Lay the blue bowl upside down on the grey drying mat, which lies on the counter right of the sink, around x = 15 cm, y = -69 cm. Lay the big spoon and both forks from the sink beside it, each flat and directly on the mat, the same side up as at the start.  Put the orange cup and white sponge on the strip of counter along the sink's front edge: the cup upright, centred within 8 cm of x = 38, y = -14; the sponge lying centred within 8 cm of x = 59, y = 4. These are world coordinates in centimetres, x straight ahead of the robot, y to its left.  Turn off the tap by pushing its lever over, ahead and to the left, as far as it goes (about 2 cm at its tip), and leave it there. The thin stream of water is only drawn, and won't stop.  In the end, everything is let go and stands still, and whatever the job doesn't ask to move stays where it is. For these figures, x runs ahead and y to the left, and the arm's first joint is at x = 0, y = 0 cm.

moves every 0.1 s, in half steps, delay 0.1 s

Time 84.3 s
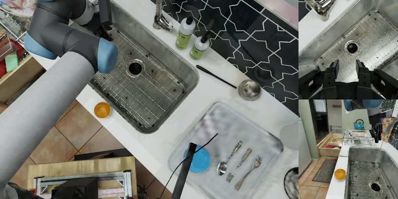C578 R466647352526594521515518403034

R609504545506460479500
R620504541507458476500
R624502537506458472500
R625502532504458471500
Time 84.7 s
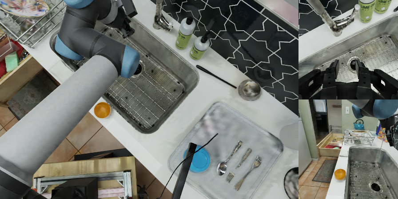C578 R486647359532589533541518411034

R620500526501460470500
R612500519501464470500
R601500513500470472500
R586502507500476474500
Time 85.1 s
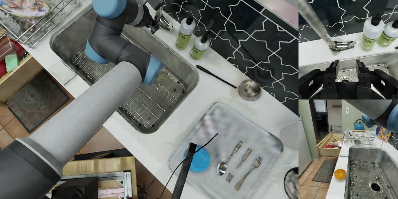C578 R508647364540581543565509424034

R565502503498482481500
R538502502498488488500
R517502502499494496500
R504504502
